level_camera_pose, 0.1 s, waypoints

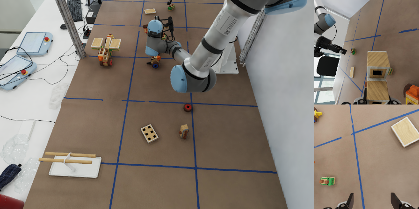R 98 858 1613, -20 93 -30, 20 34 92, 77. L 17 806 1209, 11 57 82, 18 80 -58, 32. Camera 1007, 0 82 58, 100 0 0
R524715653480593470520534592077 L504702552511557582518580442032

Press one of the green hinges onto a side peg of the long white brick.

R528721680489599489551516585078 L504702553511557582516580442000
